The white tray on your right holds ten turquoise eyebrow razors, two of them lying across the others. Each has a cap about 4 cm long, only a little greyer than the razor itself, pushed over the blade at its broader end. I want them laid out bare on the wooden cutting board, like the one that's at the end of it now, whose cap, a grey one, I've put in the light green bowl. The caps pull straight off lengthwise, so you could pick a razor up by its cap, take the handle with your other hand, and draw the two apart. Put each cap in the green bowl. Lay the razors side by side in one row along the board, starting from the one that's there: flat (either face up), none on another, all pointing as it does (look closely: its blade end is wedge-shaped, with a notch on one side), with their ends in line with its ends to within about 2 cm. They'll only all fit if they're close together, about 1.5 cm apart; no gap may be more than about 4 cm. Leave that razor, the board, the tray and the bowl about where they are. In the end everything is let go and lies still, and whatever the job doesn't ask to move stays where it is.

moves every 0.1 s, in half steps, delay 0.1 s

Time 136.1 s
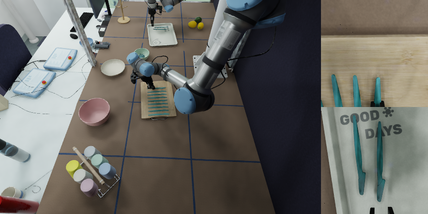C555 R481737668500600500497500400021 L489742461537593503493500600009

R528556497 L500498500500500500507
R528558499 L500478500
R526554499 L500460500
R518540499 L500434500
R512528498 L500414498
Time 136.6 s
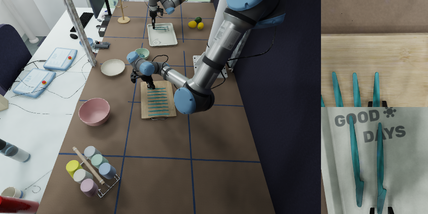C555 R484744668500600500497500400021 L489740461537593503493500600016

R508516498 L500422498
R506510498 L500434498
R504506498 L500456498
R502504498 L500474496
L500486496
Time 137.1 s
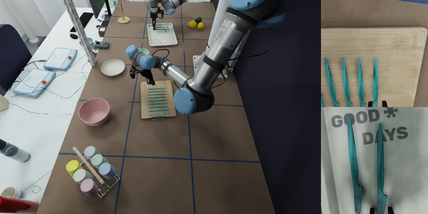C555 R485746668500600500497500400021 L489730461537593503493500600016

L500494498
hold
hold
hold
hold
R500498500500500500478 L500500498500500500511
